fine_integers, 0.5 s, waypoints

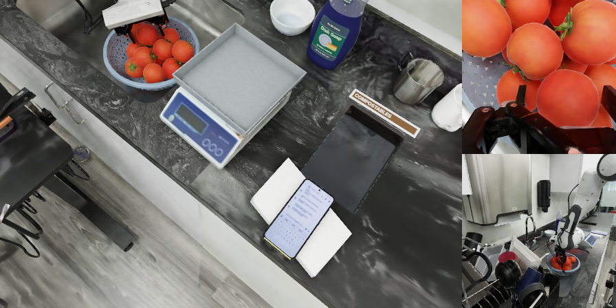R 547 -141 -52, 13 -12 -98, -78 60 -18, 79. Camera 135 -717 672, 35 22 -91, 63 -78 6
54666,-14095,-5161,-13540,27536,-2558,7941

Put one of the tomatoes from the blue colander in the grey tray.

54607,-14060,-5151,-13625,27594,-2495,3935
